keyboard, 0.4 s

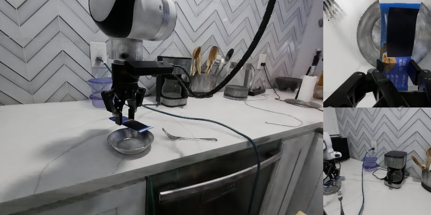R -98 194 468, -2 100 0, -65 -2 -76, 38. Camera 269, 2 31 95, 100 -5 0

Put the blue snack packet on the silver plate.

> a1 f9 s6 x38
